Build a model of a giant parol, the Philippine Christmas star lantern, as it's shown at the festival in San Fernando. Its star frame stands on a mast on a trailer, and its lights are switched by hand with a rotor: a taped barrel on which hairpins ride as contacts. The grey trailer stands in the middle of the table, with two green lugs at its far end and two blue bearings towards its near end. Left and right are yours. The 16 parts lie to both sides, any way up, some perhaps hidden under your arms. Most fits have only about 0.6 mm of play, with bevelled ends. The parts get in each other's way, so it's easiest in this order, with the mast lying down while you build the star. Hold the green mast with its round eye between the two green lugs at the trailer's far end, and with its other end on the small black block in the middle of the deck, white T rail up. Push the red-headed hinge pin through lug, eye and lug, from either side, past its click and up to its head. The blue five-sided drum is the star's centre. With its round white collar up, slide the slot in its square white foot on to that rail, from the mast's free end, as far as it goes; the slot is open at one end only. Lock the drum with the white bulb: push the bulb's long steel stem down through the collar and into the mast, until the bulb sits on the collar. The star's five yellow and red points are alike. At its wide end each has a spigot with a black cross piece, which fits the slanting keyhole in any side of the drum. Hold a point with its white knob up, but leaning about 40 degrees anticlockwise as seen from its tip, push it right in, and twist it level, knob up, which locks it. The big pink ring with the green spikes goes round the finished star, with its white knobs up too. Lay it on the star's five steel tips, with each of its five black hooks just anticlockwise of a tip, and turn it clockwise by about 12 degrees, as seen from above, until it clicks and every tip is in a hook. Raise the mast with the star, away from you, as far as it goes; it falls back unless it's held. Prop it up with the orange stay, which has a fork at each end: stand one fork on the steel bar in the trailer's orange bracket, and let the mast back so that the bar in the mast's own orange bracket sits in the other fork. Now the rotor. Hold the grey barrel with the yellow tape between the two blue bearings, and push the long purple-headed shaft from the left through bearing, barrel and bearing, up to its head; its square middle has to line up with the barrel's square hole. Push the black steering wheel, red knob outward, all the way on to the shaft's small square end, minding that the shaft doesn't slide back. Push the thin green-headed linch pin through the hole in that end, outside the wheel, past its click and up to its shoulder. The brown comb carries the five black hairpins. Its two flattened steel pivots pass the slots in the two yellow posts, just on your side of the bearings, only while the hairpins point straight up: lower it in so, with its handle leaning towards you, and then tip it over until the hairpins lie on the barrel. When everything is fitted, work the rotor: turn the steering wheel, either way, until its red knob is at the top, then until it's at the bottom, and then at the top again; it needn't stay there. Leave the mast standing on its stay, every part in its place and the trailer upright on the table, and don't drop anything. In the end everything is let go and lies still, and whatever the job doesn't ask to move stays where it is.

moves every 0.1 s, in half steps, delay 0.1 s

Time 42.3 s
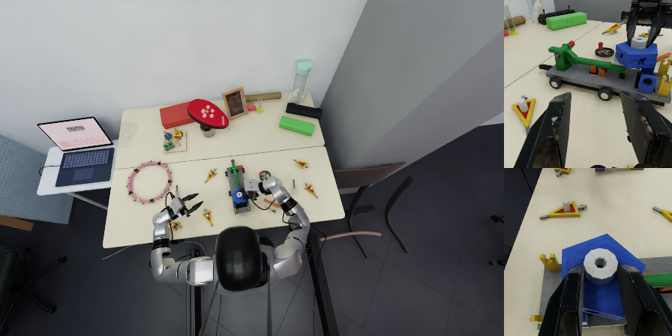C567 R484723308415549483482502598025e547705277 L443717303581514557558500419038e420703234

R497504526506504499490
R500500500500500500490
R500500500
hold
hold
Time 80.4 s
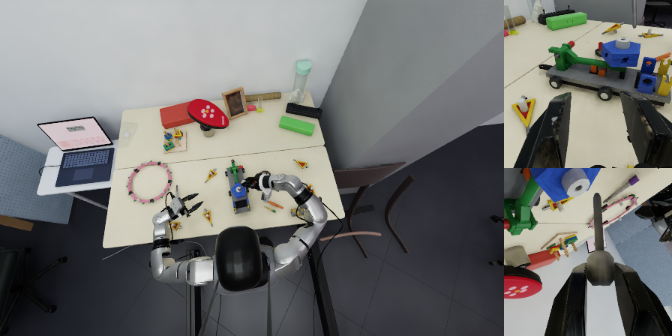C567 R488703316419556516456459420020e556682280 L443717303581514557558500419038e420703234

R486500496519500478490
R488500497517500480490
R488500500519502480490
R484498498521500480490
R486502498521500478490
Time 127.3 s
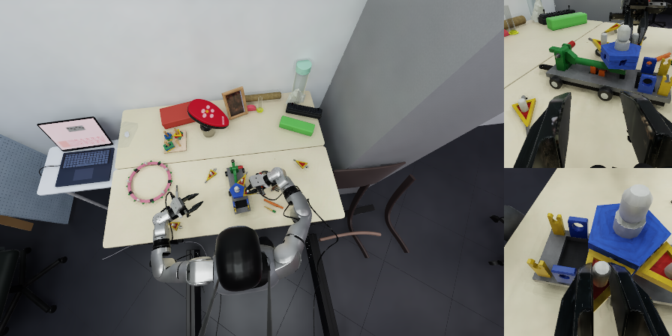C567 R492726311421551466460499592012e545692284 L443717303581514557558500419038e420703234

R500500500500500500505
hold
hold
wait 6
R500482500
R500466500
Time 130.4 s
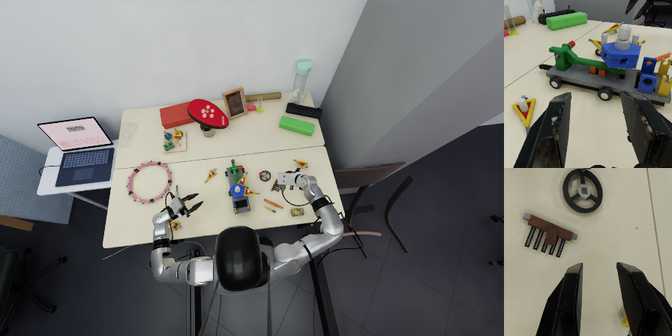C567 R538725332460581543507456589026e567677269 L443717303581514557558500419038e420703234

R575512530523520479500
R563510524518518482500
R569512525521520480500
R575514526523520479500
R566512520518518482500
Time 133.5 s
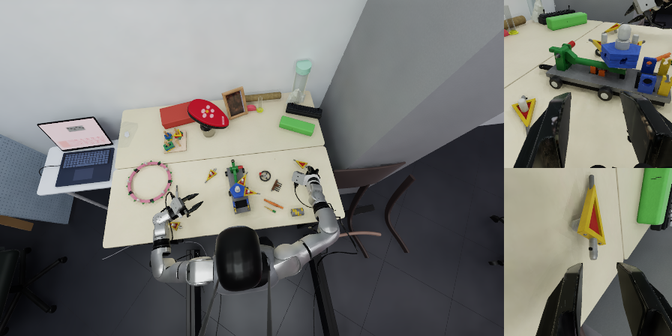C567 R568734345503561579512421561026e566685269 L443717303581514557558500419038e420703234

R508516517
R504512517
R504512515
R505510511
R503510510
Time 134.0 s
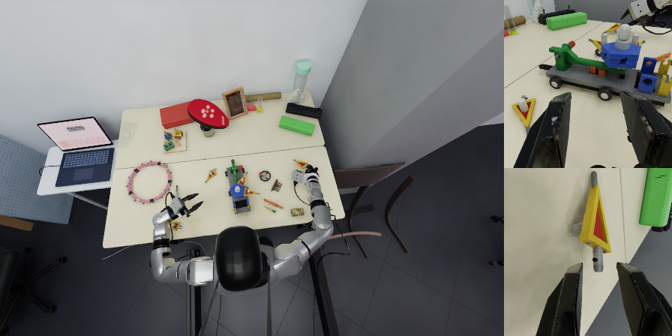C567 R569738349504559580511420559026e563690272 L443717303581514557558500419038e420703234

R500508512
R500510512
R501508508
R501506504
hold
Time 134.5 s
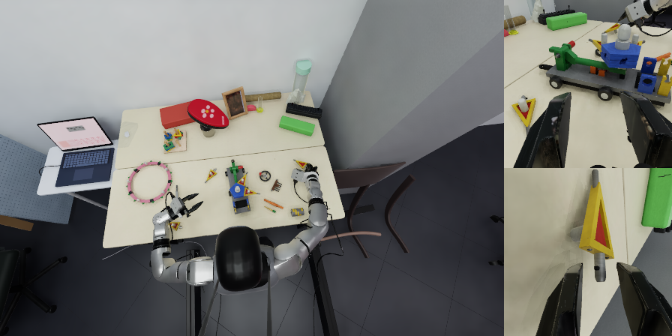C567 R569740351504559580511420559026e560692274 L443717303581514557558500419038e420703234

hold
R496502501
R494502501498496498474
R496500499500498498474
R498500500500498500487
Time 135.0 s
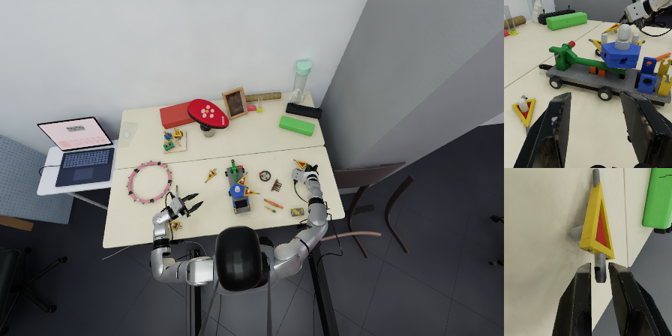C567 R569740352504560580510420559011e559692275 L443717303581514557558500419038e420703234

R500500500500500500493
R502500500500500500493
R500500500500500500493
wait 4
R500486500 L516498502510502499500
R500472500 L532494504518506498500
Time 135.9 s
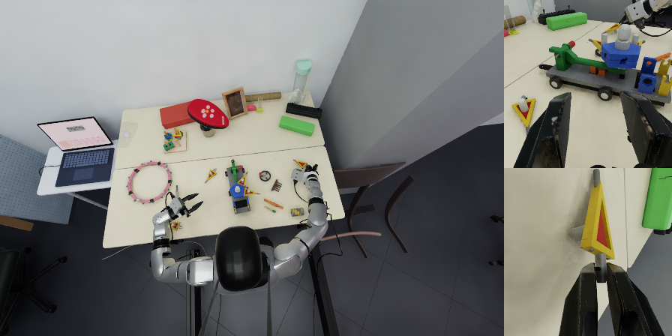C567 R569740351503560580509420559008e560692275 L444717303581514557558500419038e420703234

R490456497503496506493 L556490505530508500500
R484448496508492513493 L568486507536510503500
R467454492513486524493 L578482506542512503500
R453464488518480531493 L578482504542512503500
R439466486522476537493 L581480500544512502494
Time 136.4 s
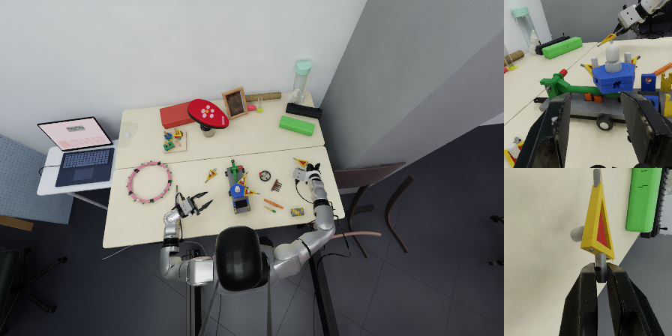C567 R567732350495556582512418557008e564687271 L456715305584500554554518418038e425710236

R438464484524476537493 L581480498544512502494
R434462482524476537493 L583480496544512504495
R434462478524476537493 L583480494542512503500
R433462473524476537493 L586480493542512503500
R433462471524478537493 L586480491542512501500
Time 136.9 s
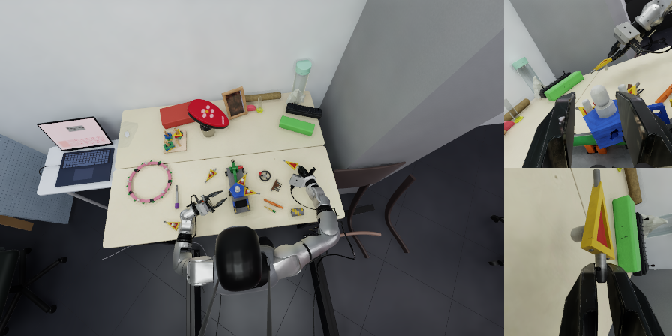C567 R554727345467540586524416548008e567688266 L473710305587484546548544424031e432717240

R432460467524478537493 L584480490542512501500
R432460465524478537493 L582482490542512501500
R430460461522478537493 L580482492544512504500
R431462459522478537493 L579482494544512504500
R429464453522476537493 L555490493528508504500
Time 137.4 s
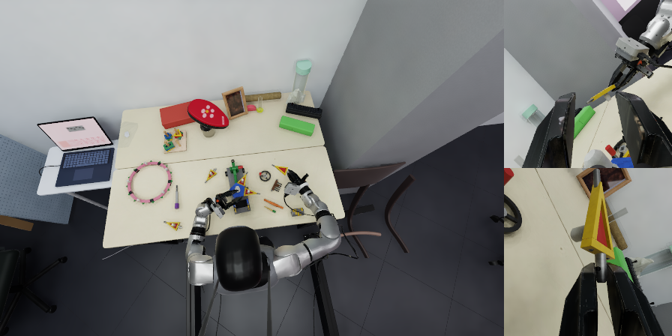C567 R539722337446516583538417541008e568690263 L489705305590471533544566439031e442721247

R430462451524476537493 L529498492512506503500
R454472468517486524494 L513502492504504502500
R456472466515486524494 L513498492502506500500
R451470460517484528494 L513498492
R458476464513486524494 L513498494
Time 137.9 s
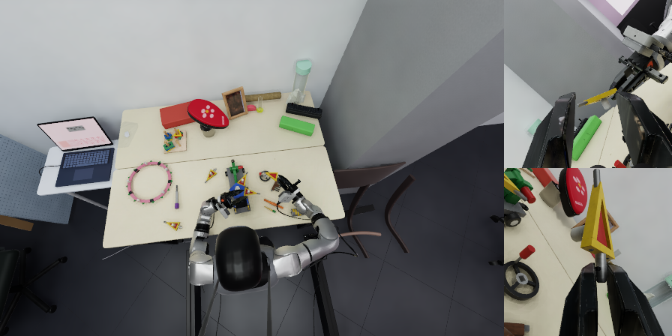C567 R525716328433490574552422536008e568694262 L493705304591470529541571444031e445721250

R458474462513486524494 L509496495
R453470456517484528494 L506496497
R458476462513486526494 L504498499
R460474463513488524494
R463474461513488524494
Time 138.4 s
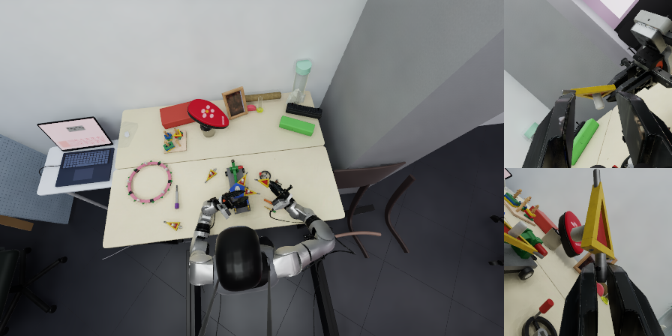C567 R517712321430473566560428535008e566698261 L495704304591470527540572443031e445721251

R459474459513488524494
R475480473508492515494
R481484477506494513494
R482486480506494513494
R481486477506494515494
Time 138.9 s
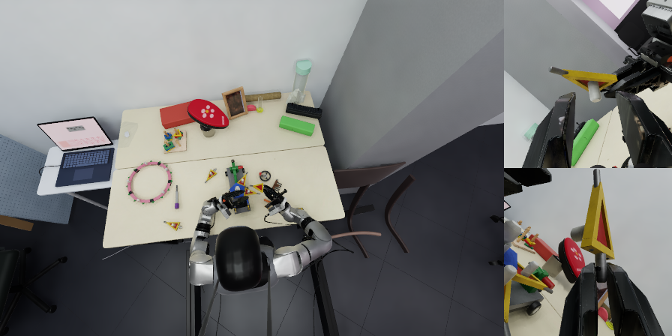C567 R510708315429460558566433534008e564702260 L495704304591470527540572443031e445721251

R483486478504494513494
R486488482505496511494
R488488484505496511494
R488490484503496510494
R490490485503496510494
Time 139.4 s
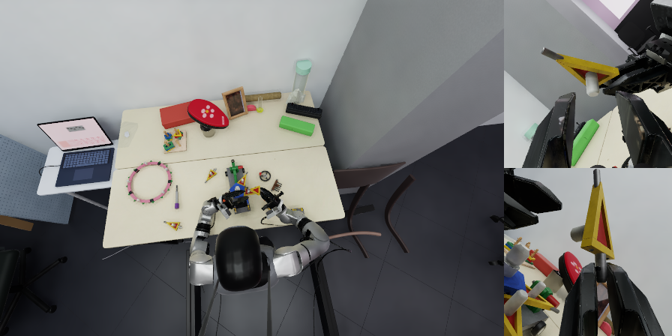C567 R506706311430454554569436534008e563704260 L495704304591470527540572443031e445721251

R490490487503496510494
R493492489501498506494
R499494494
R501494496
R502496498
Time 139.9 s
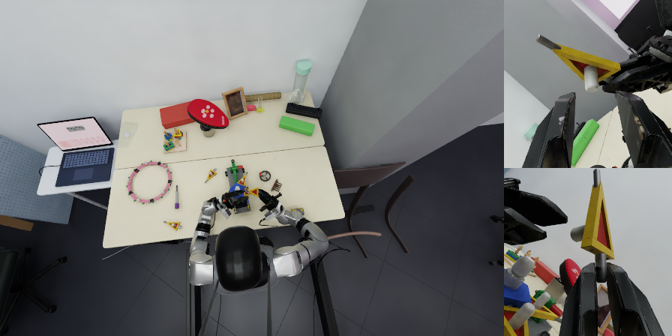C567 R505705309430451552570437534008e562705260 L495704304591469527541572443031e445721251

R502496498
R502496498
R500496498
hold
hold
hold
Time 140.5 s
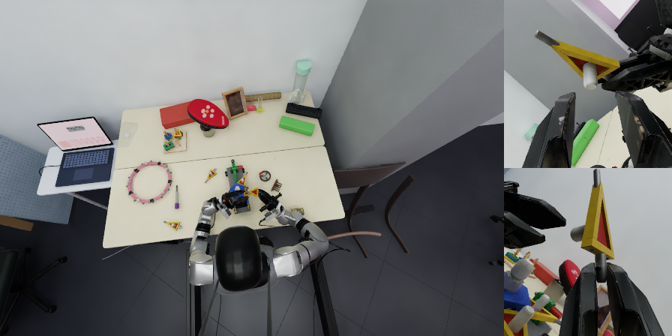C567 R505705309431450552571438534008e562705260 L495704304591469527541572443031e445721251

hold
L510494503500498500500
L519490506498496500500
L523488509498494502500
L519492508496496501500
L511498505
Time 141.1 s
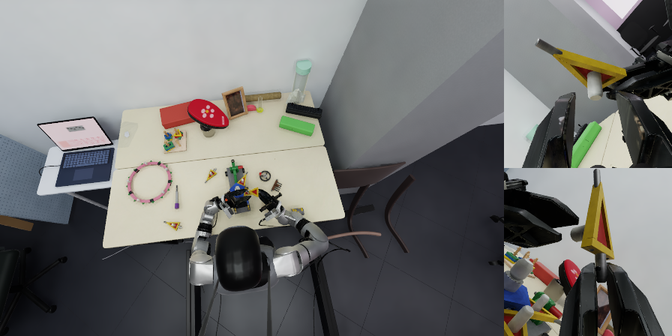C567 R505705309431450552571438534008e562705260 L497702305591469528542571444031e447722251

L512500503
L514500504
L516498504
L515498506
L513498506
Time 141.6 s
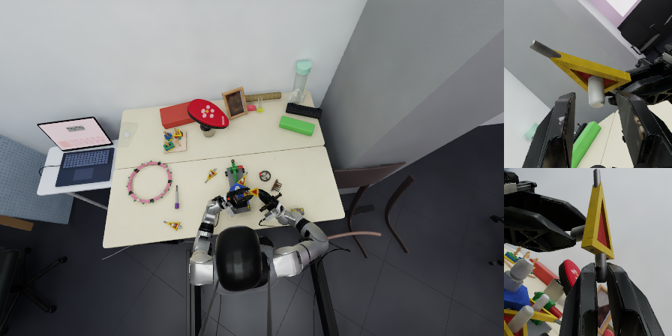C567 R505705309431450552571438534008e562705260 L500701306591469529542570443031e448722251

L510500503
L504502501
hold
hold
L502504500500498502470
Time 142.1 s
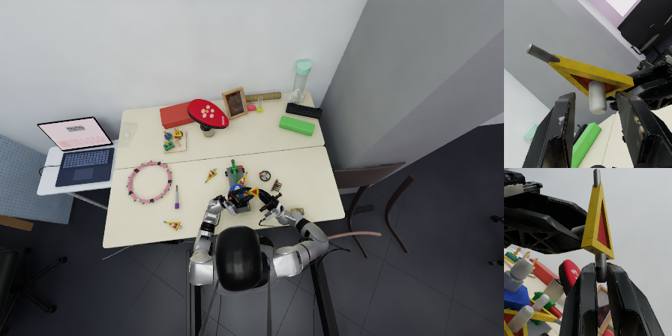C567 R505705309431450552571438534008e562705260 L501701306591469529542571443031e449722252

L502504500500498502470
L500502500500498502484
L500502502500500502489
L500502502500500500489
L500502500500500500489
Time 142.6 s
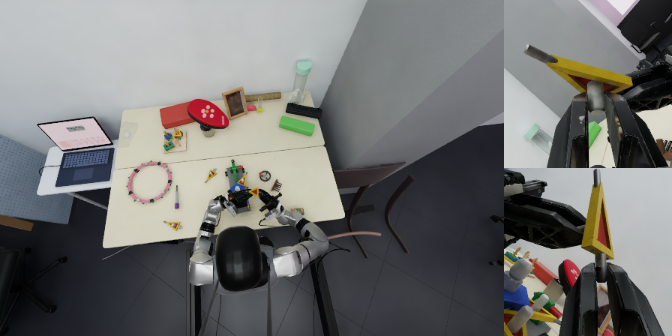C567 R505705309431450553571438534008e562705260 L501701306591470530542571443012e449722252

hold
hold
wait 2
R500500498500500500520
R500500498500500500520
R500500500500500500515
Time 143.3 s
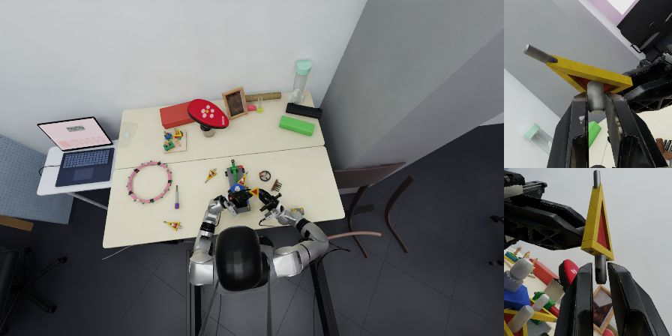C567 R505705309431450553571439534018e562705260 L502701306591470530542571443012e449722252

hold
hold
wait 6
R513510492
R525518481
R531520476492498497500
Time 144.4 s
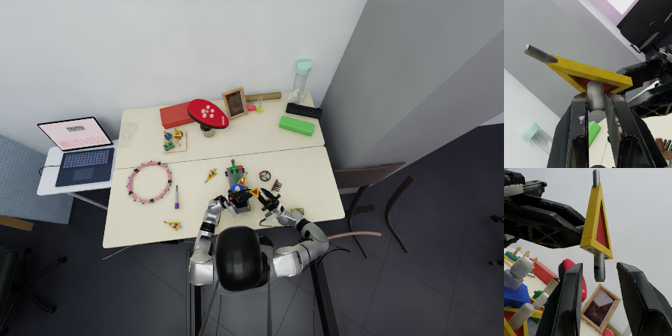C567 R506706308431450553571438534027e563704259 L502701306591470530542571443012e449722252

R531514478485496494500
R522500485473492491500 L499502496507500509490
R511492491461490489500 L499504490512498518490
R506488497455488488500 L500510484521498529490
R504490501453490490500 L500512484524498535490
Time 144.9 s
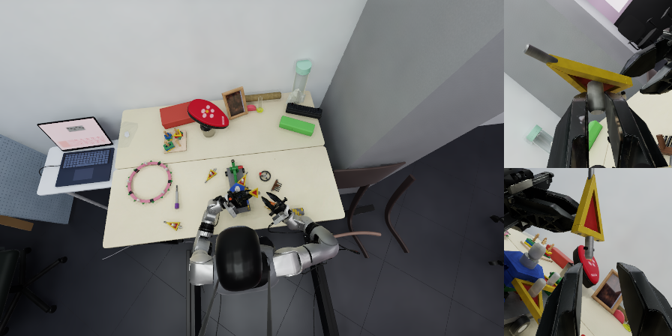C567 R512707305424466556563438547027e569696256 L501701305592474529538576447012e447722251

R503494504455488492500 L500514484525498539490
R505496509453488492500 L498514484527496540490
R506502513455486492500 L498514484527496538490
R508506513455484492500 L496516485527496538490
R512514518454482494500 L496518487529496538490
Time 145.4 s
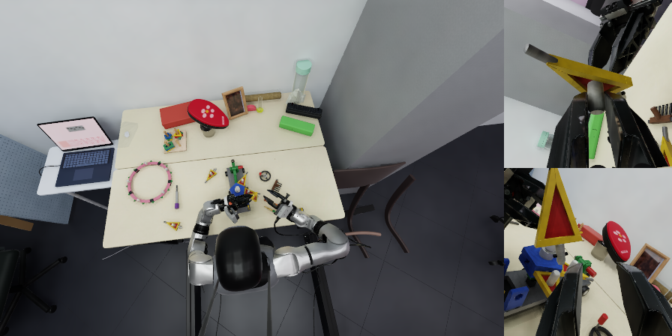C567 R513705307416492554551451571027e572682257 L501703301596494526515592464012e443720250

R516520520454482494500 L494520487529496538490
R523528525456482496500 L491522489529496538490
R531532526458480499500 L489522489530498536490
R537536527460478501500 L489524491532498536490
R541538525461476503500 L487526490532498536490
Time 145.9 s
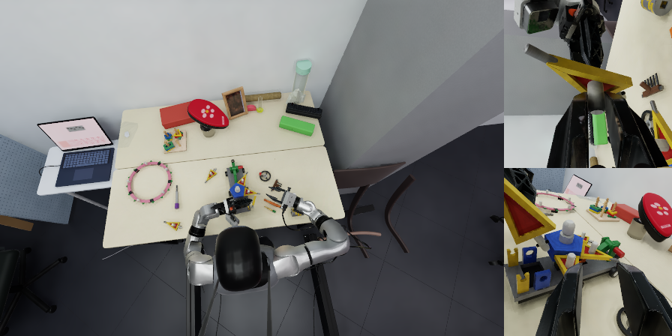C567 R516710310408510538534476591027e571680260 L500707297595514528490598486012e439719249

R547538524463476505500 L487526492532496534490
R552538523465476506500 L485526494532498534490
R540522517477486503500 L482528496534498533490
R527504513492496501500 L482528498534498533490
R511496505 L480528499534500533490
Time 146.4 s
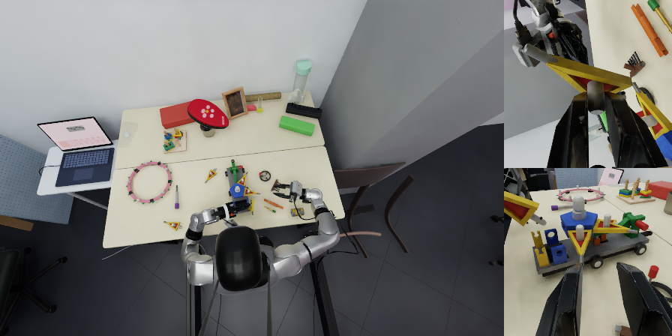C567 R523718313402514517517500598027e567688266 L498712294590529533466593510012e437718247

R503494506 L478528499536500533490
R501494504 L476530501536502533490
R503494504 L476530501536502531490
R501496504 L473530505534502531490
R502498502 L471532504534502531490
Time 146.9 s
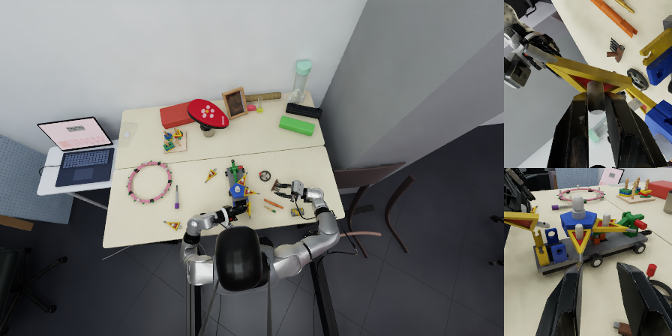C567 R524717313402514517517500598027e567688266 L494718293583539540447577535012e436719245

L471528506533504528490
L473526507529504526490
L477522507523502523490
L485516506512498514490
L485514506511498511490e485492488
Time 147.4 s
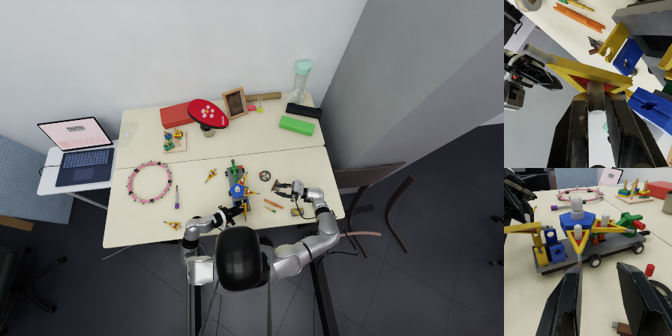C567 R524717314402514518518500598027e567688266 L489722293577544546436557552012e437720241

L485514506511500511490e481490488
L485514506514502514490
L487512506517502512490
L485512506513500510490
L489508507507498507490
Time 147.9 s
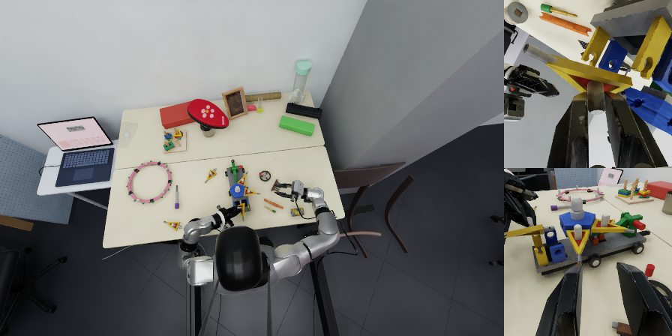C567 R524717314402513518518500598027e567688266 L487725294574546549433546558012e434718239

L493504505e486490496
L496504503e486490498
L498502504
hold
L496502503
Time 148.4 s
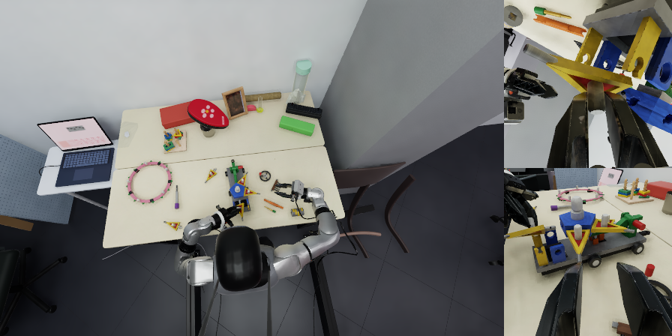C567 R524717314402513518518500598027e567688266 L486725294573546550432543559012e432717238

L498502502
hold
hold
hold
L498500504500500502490
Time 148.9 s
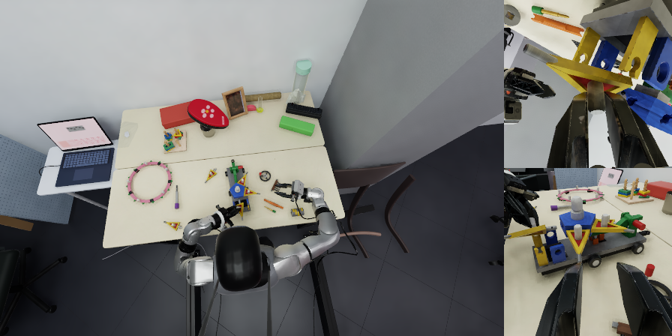C567 R524717314402513518518500598027e567688266 L486725294573547550432543559012e432717238

L499498508499498506490
L498496512
L498498512
L498502512e488488513
L498502514e486486512
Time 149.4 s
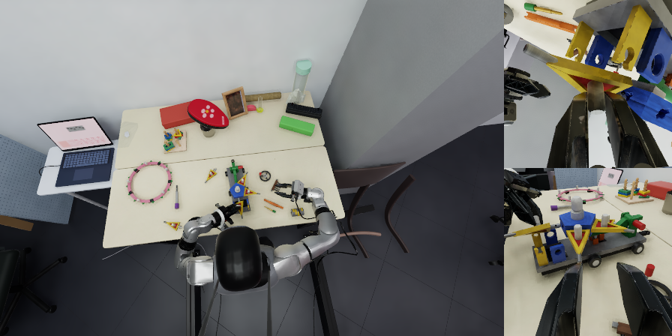C567 R524717314402513518518500598027e567688266 L485725297571549551430542558012e432716241

L500498516
L502496518
L496496520
L493496523
L491496527504494502490
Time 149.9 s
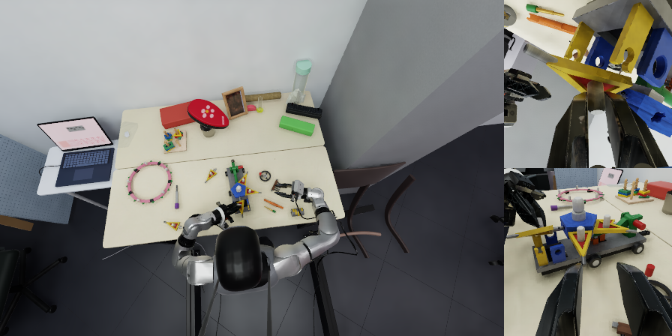C567 R524717314402513518518500598027e567688266 L486726298573549547433544559012e430715243

L500500500500500500490
L500500500500500500490
hold
L498500504
L496500503
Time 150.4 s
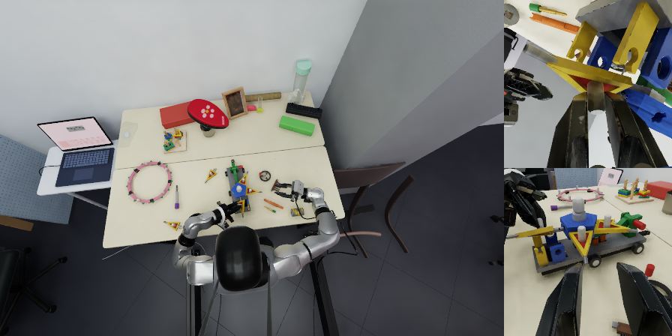C567 R524717314402513518518500598027e567688266 L487726298574548547433545560012e431715243

L498500500502496502490
L503498494502494502490
L503498492502494502490
L509494493504490501490
L513492492506484499490
L513492494506486499490
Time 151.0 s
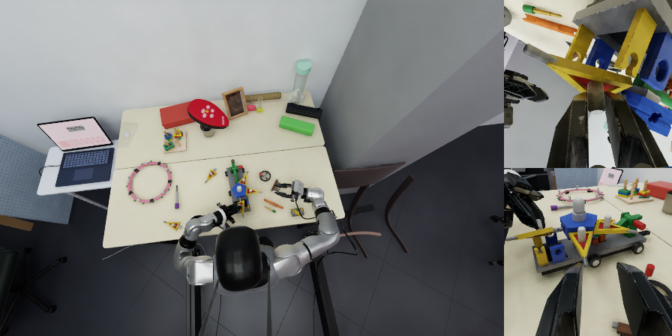C567 R524717314402513518518500598027e567688266 L487726297570550552429542556012e431716242

L509492495504494499490e499500492
L506496497e492494499
L506496497
L508494499
L504496499
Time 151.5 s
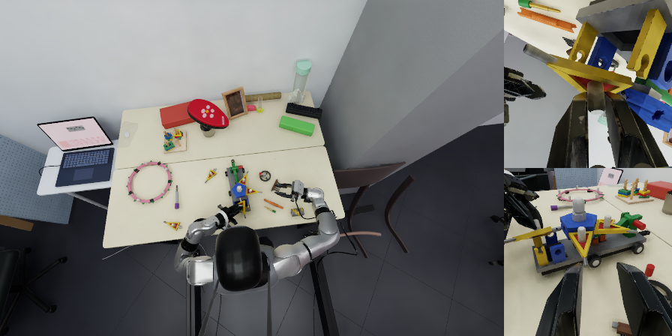C567 R524717314402514518518500598027e567688266 L488726297567549556426541553012e432717240

L504498499
L504498499
hold
hold
hold
